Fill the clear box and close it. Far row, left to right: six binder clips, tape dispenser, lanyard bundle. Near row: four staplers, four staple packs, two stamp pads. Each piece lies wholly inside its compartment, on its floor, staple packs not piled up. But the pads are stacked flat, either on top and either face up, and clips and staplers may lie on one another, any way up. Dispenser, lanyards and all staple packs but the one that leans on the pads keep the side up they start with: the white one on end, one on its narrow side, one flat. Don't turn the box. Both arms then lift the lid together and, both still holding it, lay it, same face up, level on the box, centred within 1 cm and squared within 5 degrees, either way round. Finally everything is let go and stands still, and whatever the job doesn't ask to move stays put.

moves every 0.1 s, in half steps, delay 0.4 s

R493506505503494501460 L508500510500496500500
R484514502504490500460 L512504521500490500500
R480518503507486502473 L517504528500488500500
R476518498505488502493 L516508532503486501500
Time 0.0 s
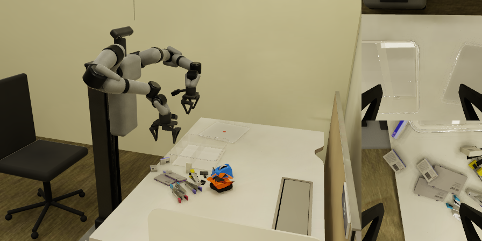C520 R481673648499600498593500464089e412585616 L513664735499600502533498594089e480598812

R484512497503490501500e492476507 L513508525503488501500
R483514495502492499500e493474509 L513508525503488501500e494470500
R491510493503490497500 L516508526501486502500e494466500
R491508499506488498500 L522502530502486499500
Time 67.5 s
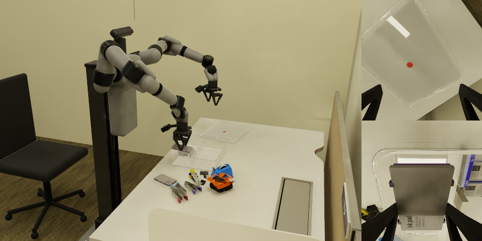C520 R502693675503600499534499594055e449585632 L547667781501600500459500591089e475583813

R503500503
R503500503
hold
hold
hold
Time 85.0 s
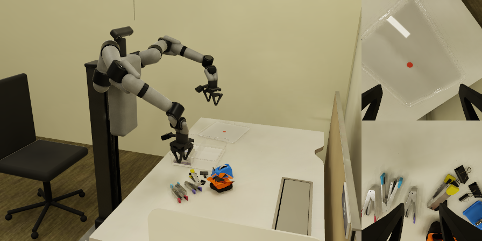C520 R501687624499600501563499578041e436583623 L547667781501600500459500591089e475583813

R492510473501504502500
R497514474500504500500
R498514482
R495520493503502501500
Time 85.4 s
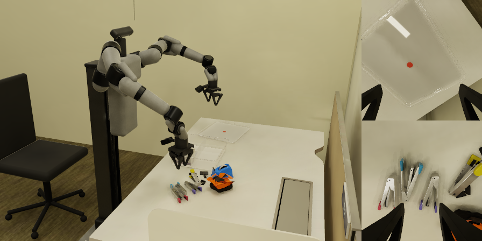C520 R499687611500600501569499572041e435586622 L547667781501600500459500591089e475583813

R501522502502502499500
R500524500
R497520499500502500500
R500514500
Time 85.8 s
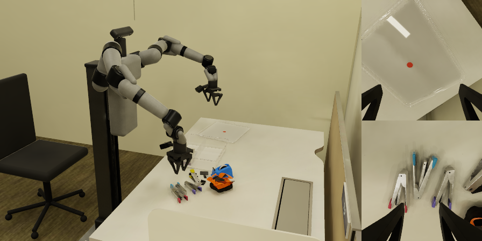C520 R499690605500600500572500570041e435588621 L547667781501600500459500591089e475583813

R502510499
R504510499
R502510499
R501510502
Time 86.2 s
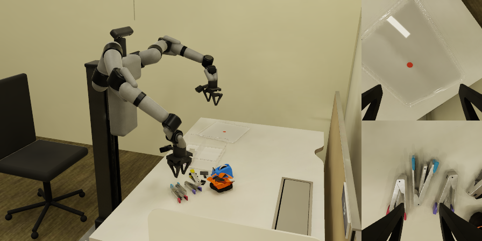C520 R498694605500600501572500569041e436590622 L547667781501600500459500591089e475583813

R503510501
R503506501
hold
hold
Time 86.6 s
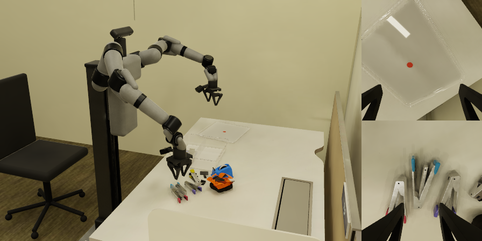C520 R498696605500600501572499569041e437592622 L547667781501600500459500591089e475583813

hold
hold
R501516502
R500536504
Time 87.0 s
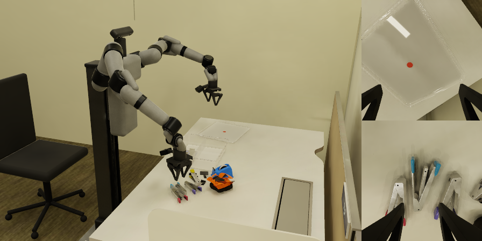C520 R498698605500600500572499569041e437593622 L547667781501600500459500591089e475583813

R498550505
R496550506
R499536503
R499526503
R500514500
R502508499
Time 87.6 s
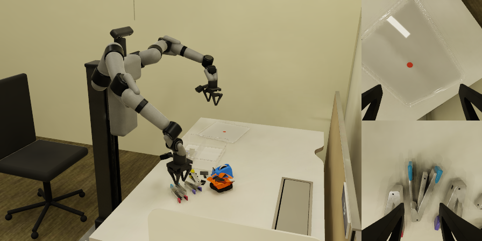C520 R498704605501600501572499569041e439597622 L547667781501600500459500591089e475583813

R501504497500502500480
R501502497500502500480
R500500500500502500489
R498500501500500500491
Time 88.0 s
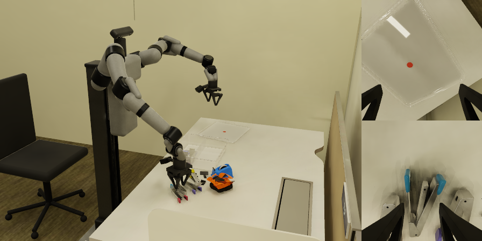C520 R498709606500600501572499569041e440600623 L547667781501600500459500591089e475583813

R497500499500500500491
R497500499501502502491
R498490501
R498480501
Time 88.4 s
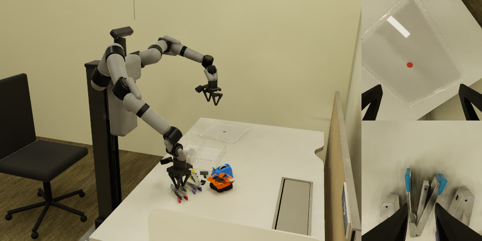C520 R498709606501600501573499569031e441600623 L547667781501600500459500591089e475583813

R499462498
R500446496
R496432495
R496422495
R497426497
R498434494
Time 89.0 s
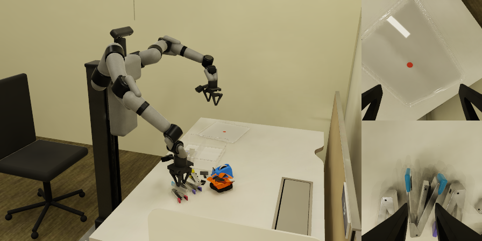C520 R499705606501600501573498568031e440597623 L547667781501600500459500591089e475583813

R495462498
R495486498
R494498502
R492502503
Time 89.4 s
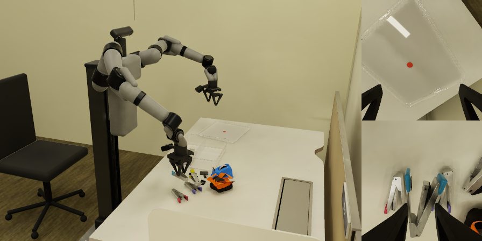C520 R499691606501600501573498568031e436589621 L547667781501600500459500591089e475583813

R492502503
R494500502
R496500501
hold
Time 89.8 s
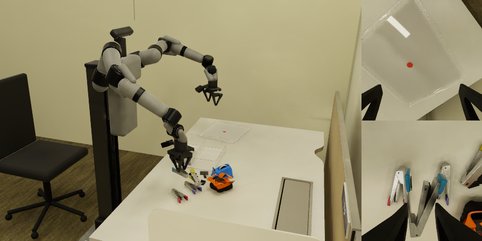C520 R500688605502600500573499568031e435587621 L547667781501600500459500591089e475583813

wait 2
R501486521498496501490
R505474543498494501490
R517464558497492499490
R523460557495492498490
R518470561495492498490
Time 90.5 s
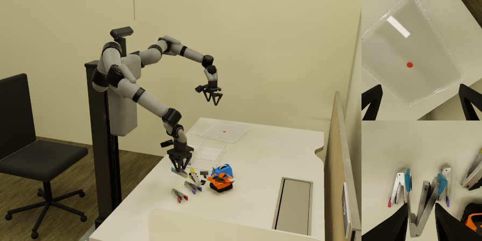C520 R498688607499600501572500569031e434586622 L547667781501600500459500591089e475583813

R515480565496492500490
R515490565496492500490
R518494566496492500490
R519496576497492499490
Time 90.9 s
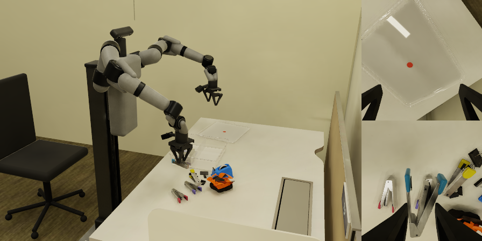C520 R500682618499600499569501573031e433582622 L547667781501600500459500591089e475583813

R520496578497492499490
R518496572496490501490
R518498572496490501490
R519498574497490499490
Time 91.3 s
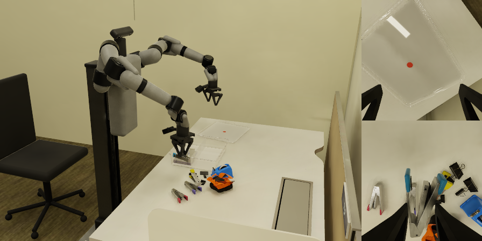C520 R501681630498600496565504576031e433579623 L547667781501600500459500591089e475583813

R518498577497492499490
R517498575496492501490
R517498575496490501490
R518498577498490501490
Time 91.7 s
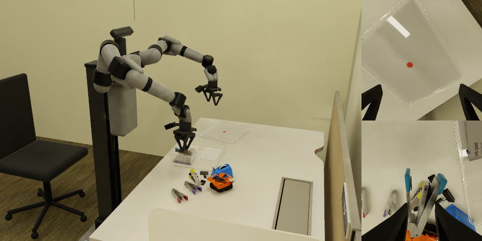C520 R504680644497600494560506579031e438579625 L547667781501600500459500591089e475583813

R516498577498490501490
R518498577496492501490
R516498579498492501490e535520519
R516498579498490501490e535522519
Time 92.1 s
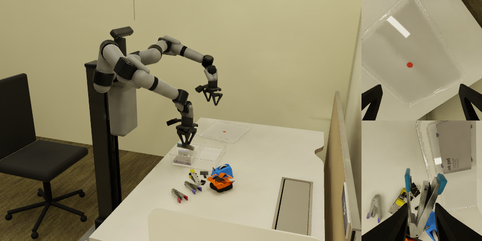C520 R507681660496600492555509583031e444580629 L547667781501600500459500591089e475583813

R516498577498490501490
R518498579497490499490
R519498580497492499490
R518498579498492501490
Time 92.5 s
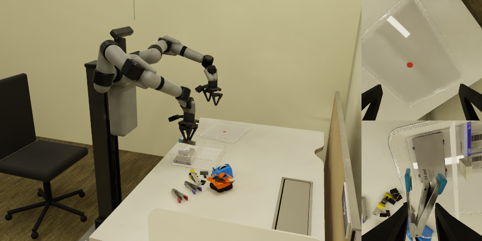C520 R508680672495599489551512585031e450583632 L547667781501600500459500591089e475583813

R518498577498492501490
R519498576498492501490
R518498579498492501490
R518498579500494500490
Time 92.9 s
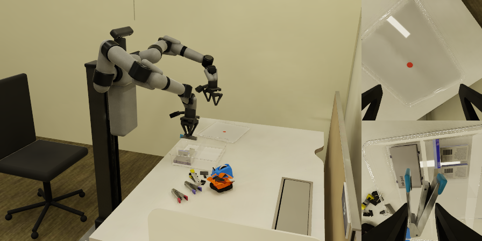C520 R510680687495599487545514588031e457586638 L547667781501600500459500591089e475583813

R515500575501494502490
R512500549
R508506540500496500490
R509512535500496500490
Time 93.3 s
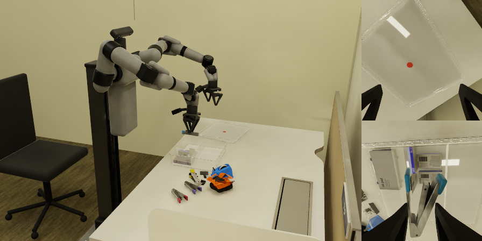C520 R513681701494599484539517590031e464590646 L547667781501600500459500591089e475583813

R511512524
R507516519499496498490
R508520510e509504520
R507522508e509504520
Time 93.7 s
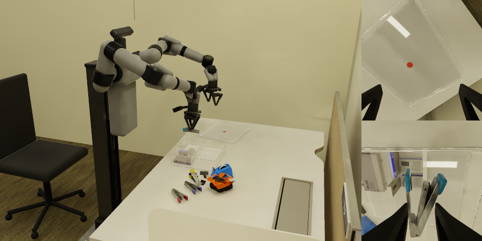C520 R514682710493598484536517592031e468593652 L547667781501600500459500591089e475583813

R505516509
R508510510
R507512508
R505512507
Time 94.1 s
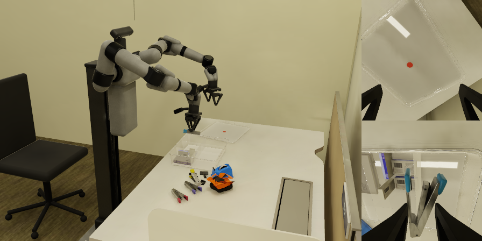C520 R515685713493598483535519592031e470595655 L547667781501600500459500591089e475583813

R504512505
R506512504
R508512504
R506508504
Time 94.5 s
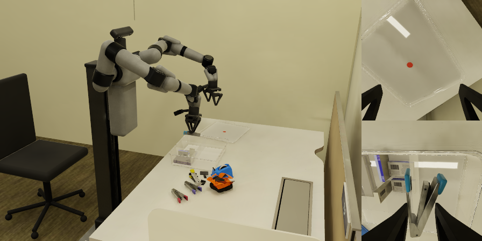C520 R515687713492598483536518592031e471596657 L547667781501600500459500591089e475583813

R506504504
R506502504
R506500504
R506500504
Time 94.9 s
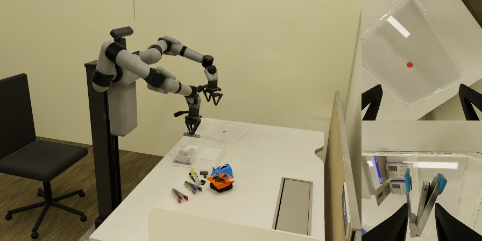C520 R515689713492598483536518592031e471597657 L547667781501600500459500591089e475583813

R506500504
R503500503
hold
hold
hold
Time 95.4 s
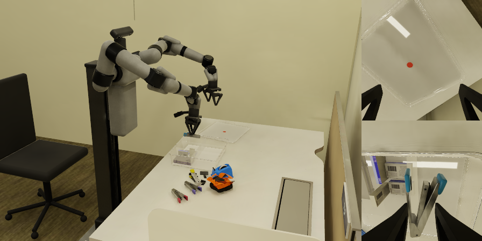C520 R515690714493598483535518592031e471597657 L547667781501600500459500591089e475583813

R500518500498498501490
R499536498
R496552500
R494558502
R497554503
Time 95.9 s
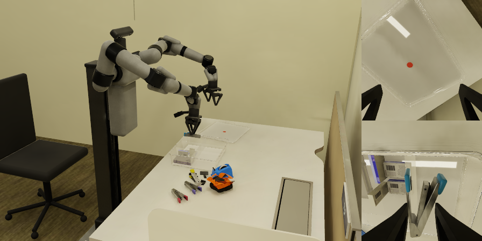C520 R516690714494598483535518592031e471598658 L547667781501600500459500591089e475583813

R497546503
R498532505
R498522505
R499510503501498502514
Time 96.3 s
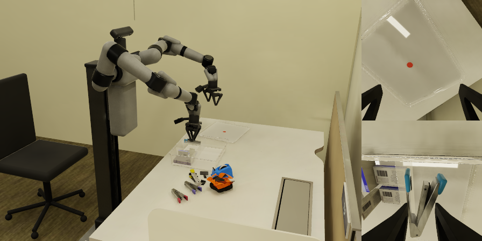C520 R516700713494598482535519592031e472603660 L547667781501600500459500591089e475583813

R499502503501498502506
R500482500
R501464502
R498442501
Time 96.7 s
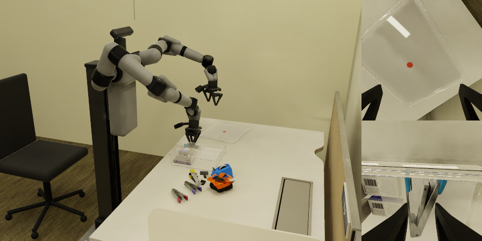C520 R516706713493598483535519592033e472607662 L547667781501600500459500591089e475583813

R501428497
R503428490
R503434486499504498500
R502450476499506498515
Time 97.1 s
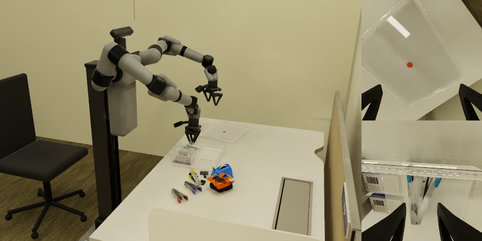C520 R515701715493598483532518593036e472604661 L547667781501600500459500591089e475583813

R501460468499508498515
R501474451499508498509
R500482442501508497500
R500490430501510497500
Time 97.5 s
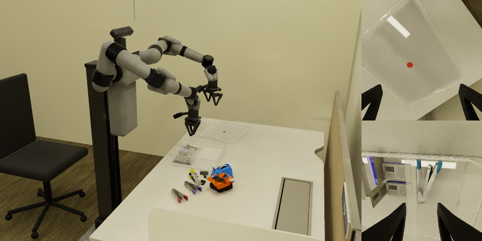C520 R515689713494599484533517593042e470597656 L547667781501600500459500591089e475583813

R497494422501510497500
R496496425501508497500
R493498424500506496500
R496498425500506496500
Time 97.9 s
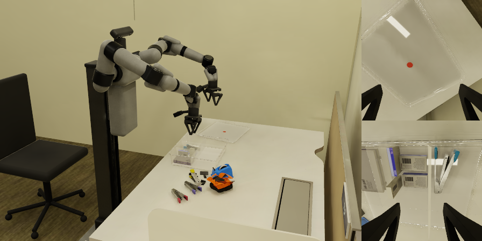C520 R516686703496599484538516591050e467592650 L547667781501600500459500591089e475583813

R498498424500508496500
R497498422500508496500
R495498423501506497500
R496496425501506497500
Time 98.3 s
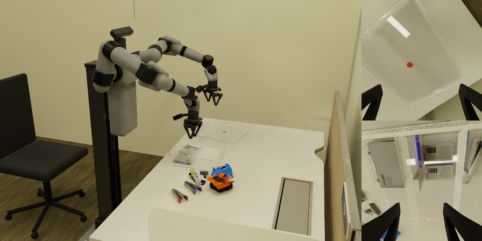C520 R515686689498599486543514589050e461588642 L547667781501600500459500591089e475583813

R498496424500508496500e465494468
R496498420500508496500e465496468
R497498422503508497500
R497498429503508497500
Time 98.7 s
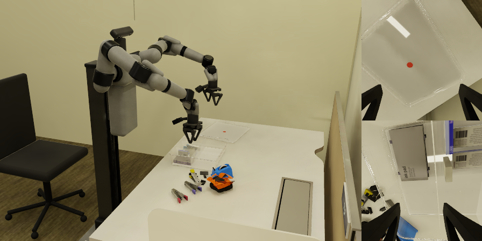C520 R514686675499599487547512587050e455586636 L547667781501600500459500591089e475583813

R502496425502510495500
R499496422500508496500
R499496422500508496500
R500498423503508497500
